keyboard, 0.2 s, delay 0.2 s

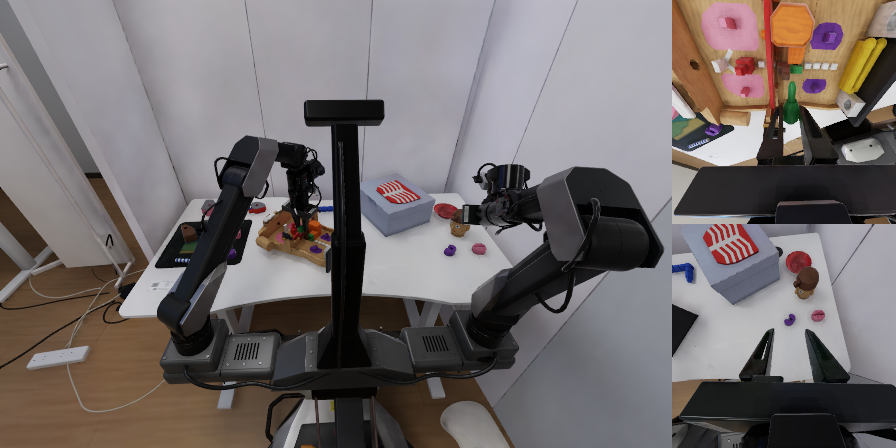R 375 454 625, 7 65 76, 100 1 -10, 41. L -109 564 725, 1 100 1, 89 -1 -45, 19. Camera 673, 0 61 80, 100 0 0

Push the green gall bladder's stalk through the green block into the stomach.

R> x1 L> a2 f9 s3 x12
